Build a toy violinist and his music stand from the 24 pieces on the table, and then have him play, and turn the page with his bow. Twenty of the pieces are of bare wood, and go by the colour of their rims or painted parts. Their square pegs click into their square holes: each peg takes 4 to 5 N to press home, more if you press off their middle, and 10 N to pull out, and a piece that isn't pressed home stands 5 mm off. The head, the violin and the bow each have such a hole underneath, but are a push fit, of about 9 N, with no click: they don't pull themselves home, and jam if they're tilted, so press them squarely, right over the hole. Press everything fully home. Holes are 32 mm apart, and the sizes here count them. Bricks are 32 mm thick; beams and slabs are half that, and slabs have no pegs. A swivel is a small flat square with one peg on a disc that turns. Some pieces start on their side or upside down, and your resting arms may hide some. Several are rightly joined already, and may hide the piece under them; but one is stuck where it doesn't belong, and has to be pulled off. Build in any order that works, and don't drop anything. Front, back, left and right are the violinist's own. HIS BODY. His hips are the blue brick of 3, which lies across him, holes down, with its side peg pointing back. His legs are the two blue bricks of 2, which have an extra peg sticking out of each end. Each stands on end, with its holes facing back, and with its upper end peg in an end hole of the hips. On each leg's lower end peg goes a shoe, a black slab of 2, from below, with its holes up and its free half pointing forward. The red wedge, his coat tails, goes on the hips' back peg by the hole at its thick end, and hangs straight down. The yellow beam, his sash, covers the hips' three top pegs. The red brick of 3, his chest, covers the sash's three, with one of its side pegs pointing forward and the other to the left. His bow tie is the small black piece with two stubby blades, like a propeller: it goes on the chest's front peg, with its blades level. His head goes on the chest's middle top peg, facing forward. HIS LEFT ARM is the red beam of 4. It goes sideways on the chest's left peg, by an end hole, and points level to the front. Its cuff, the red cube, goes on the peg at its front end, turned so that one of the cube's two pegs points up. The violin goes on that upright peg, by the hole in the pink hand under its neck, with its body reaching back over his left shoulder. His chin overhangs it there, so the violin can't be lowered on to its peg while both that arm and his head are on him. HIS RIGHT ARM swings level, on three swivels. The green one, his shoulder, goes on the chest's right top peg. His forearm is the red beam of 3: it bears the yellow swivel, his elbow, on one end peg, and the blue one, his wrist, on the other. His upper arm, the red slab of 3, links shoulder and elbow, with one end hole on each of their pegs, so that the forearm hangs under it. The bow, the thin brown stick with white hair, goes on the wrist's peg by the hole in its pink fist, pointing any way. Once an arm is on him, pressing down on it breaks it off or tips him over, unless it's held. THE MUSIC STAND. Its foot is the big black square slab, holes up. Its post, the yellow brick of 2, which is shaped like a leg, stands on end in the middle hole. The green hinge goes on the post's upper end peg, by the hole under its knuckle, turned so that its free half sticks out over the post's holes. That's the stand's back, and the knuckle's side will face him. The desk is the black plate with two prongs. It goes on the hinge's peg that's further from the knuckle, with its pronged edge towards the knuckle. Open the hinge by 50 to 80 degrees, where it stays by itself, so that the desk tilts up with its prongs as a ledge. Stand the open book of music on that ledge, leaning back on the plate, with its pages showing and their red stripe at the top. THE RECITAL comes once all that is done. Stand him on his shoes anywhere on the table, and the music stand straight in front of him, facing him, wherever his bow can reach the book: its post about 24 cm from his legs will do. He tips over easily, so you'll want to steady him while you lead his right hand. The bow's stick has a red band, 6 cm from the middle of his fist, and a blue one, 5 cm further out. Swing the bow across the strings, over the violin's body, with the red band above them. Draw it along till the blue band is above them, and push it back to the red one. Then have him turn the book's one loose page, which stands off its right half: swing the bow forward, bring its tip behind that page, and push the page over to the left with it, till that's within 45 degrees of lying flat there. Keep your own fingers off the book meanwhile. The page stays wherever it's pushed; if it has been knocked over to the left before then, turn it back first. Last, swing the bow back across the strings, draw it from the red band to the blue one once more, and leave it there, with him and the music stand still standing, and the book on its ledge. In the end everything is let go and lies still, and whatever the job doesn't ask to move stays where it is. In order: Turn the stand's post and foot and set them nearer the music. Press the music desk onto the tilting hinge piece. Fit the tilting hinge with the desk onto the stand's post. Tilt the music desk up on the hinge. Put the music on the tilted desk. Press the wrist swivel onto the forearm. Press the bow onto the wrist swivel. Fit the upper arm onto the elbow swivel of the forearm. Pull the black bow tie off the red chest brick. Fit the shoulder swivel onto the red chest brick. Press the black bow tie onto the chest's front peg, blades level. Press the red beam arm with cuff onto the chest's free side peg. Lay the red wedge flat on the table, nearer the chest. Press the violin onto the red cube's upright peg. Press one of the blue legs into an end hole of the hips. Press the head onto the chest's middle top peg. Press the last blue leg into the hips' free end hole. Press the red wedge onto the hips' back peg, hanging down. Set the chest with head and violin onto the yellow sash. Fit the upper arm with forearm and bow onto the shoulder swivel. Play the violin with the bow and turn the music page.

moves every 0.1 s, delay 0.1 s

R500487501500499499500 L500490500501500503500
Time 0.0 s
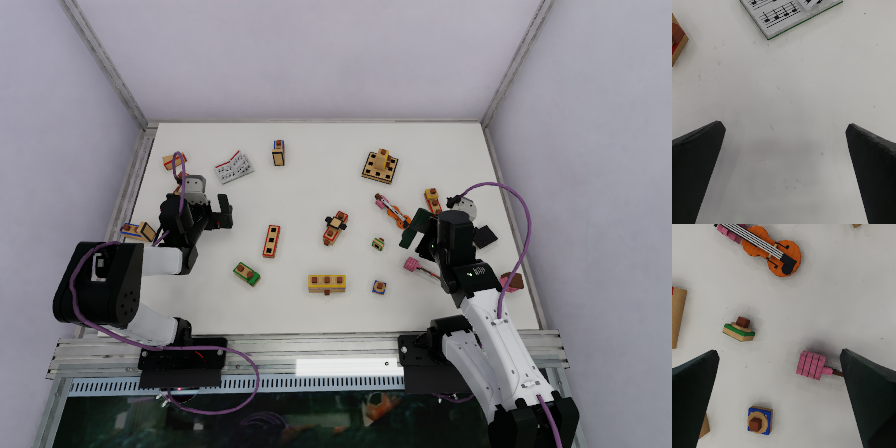C561 R556699355497561580592532478088 L420717387509536593600497491087

R500474502501498497500 L501479500501501507500
R503455506503496492500 L500464500502501510500
R506439512506494487500 L500449503504502514500
R512437517507492482500 L498439506505502515500
R517442519506491479500 L497440504503502516500
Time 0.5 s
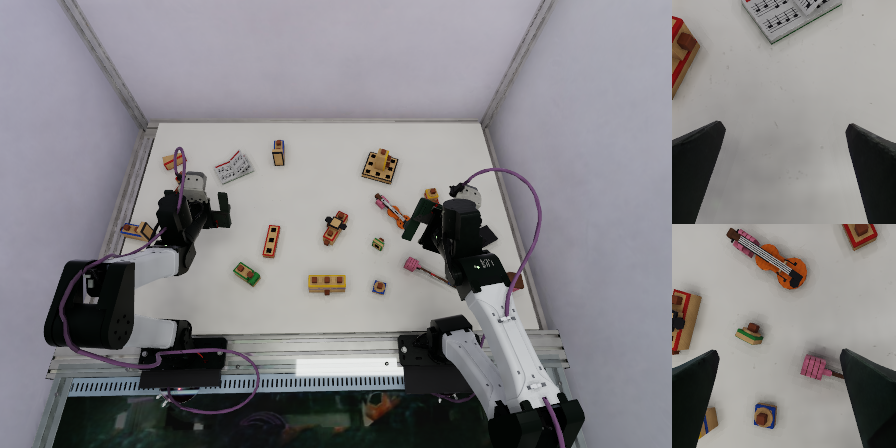C561 R557687357497558581594529483088 L420709386507536593599505491087

R520445521506489478500 L495446497500501515500
R522444522506487478500 L495450492498501514500
R518440520507485482500 L495451488496501512500
R512438517507483486500 L495451485496501510500
R505444510506486490500 L494452481495500507500
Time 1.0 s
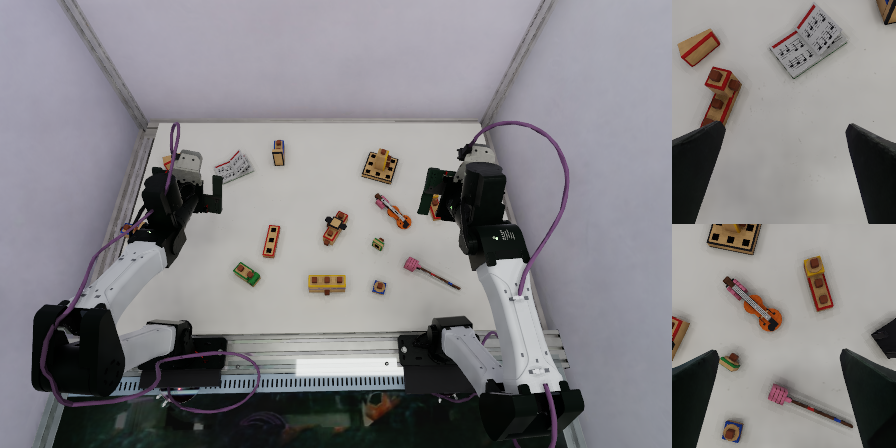C561 R564666365500552585600508495088 L418689386503535594598519490087

R500452505503488493500 L492455477495499504500
R496471500501492496500 L493458473493499500500
R497483497501495498500 L493460470492498497500
R499494497500497499500 L494461467492498493500
R500496497 L494463464491497490500
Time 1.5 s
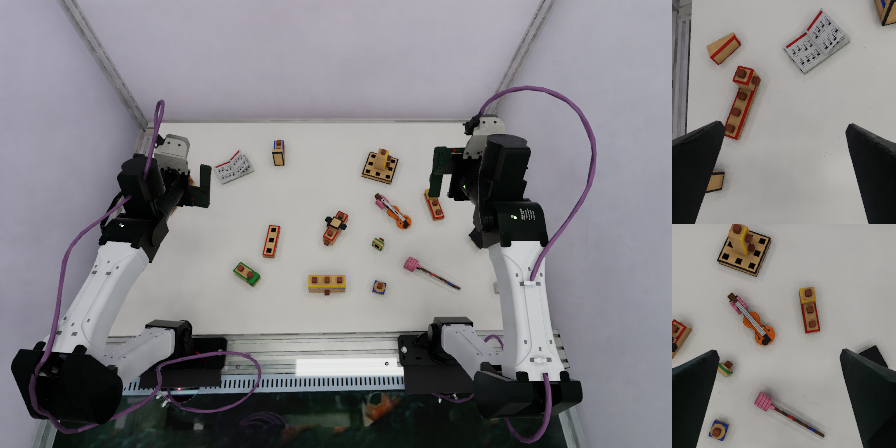C561 R564654368495550586600502505088 L416673379501540592597521490087

R500494499 L497475472493498490500
R500493500 L501477474493498489500
R500492500 L503480477494499489500
R500492501 L503476478494498488500
R500493501 L502475482497498490500
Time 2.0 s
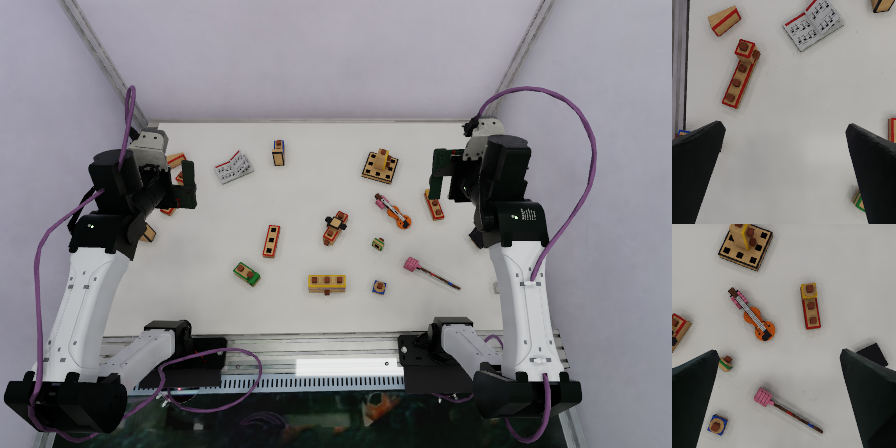C561 R564654368494551586600502506088 L414665370501548588599510494087

R500496500 L503476486499499492500
L504480489499500494500
L503480492500501496500
L503478494502501496500
L502479496502501497500
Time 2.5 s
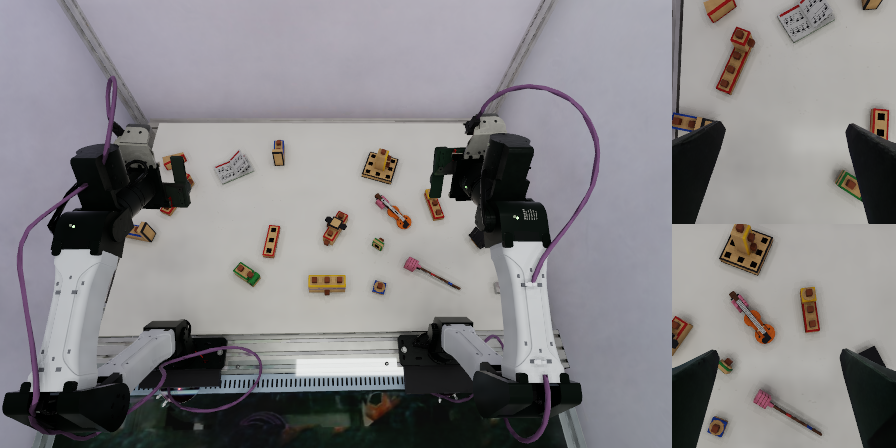C561 R564652368494550586600501507088 L414659366502551586600504496087

L502481496501500497500
L502480497501500497500
L502481498502500498500
L503485498502501498500
L502488498502501498500
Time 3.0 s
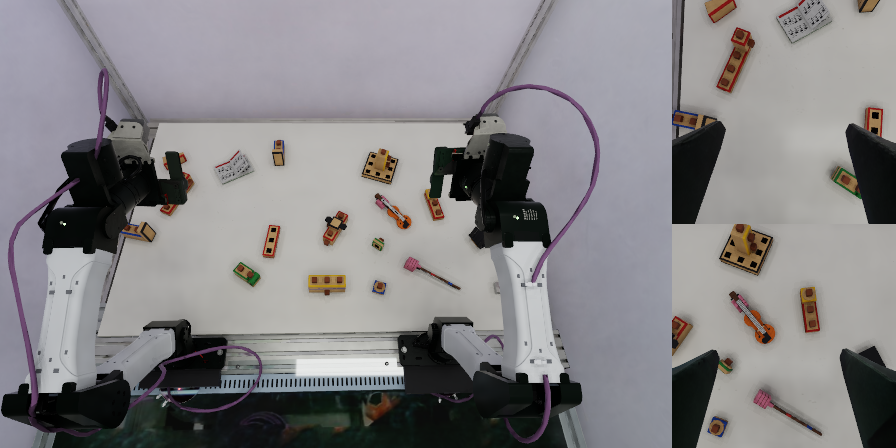C561 R564652368494550586600501507088 L414656365502551586600502496087

L502488499502501498500
L502487500503501498500
L502487500503501498500
L502488500503501499500
L502492500
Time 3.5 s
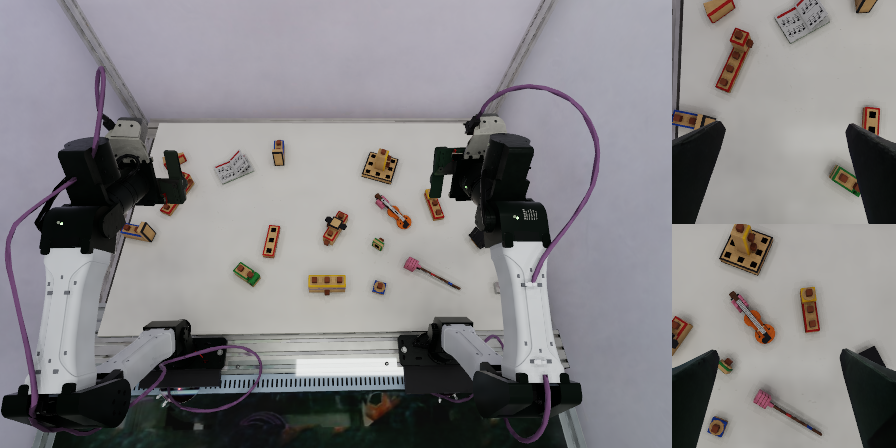C561 R564652368494550586600501507088 L414654365503551586600501496087

L501497500
hold
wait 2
R501514506499498499500
R502528512497496499500
R501529512497495499500
